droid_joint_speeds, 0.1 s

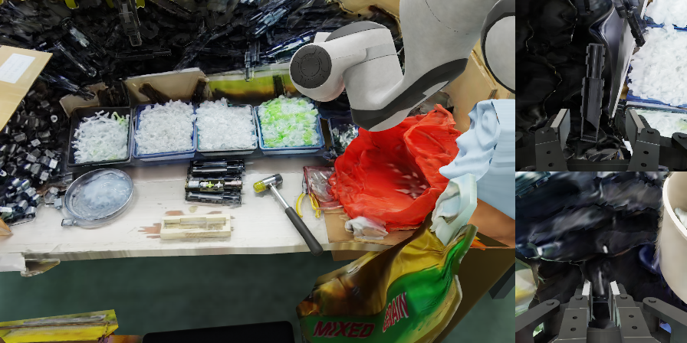R joints 39 36 -18 -104 -77 152 73, 698 -245 128, 70 -32 -64, -42 -91 0, 14. L joints -19 52 -5 -45 8 106 15, 768 191 262, 17 1 -99, -98 -12 -17, 50. Camera -124 -13 727, 69 -4 -72, -8 -100 -2

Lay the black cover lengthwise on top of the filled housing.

[0.07, -0.11, -0.01, -0.13, -0.03, -0.05, 0.06, 1.00, 0.00, 0.00, 0.00, 0.00, 0.00, 0.00, 0.00, 0.41]
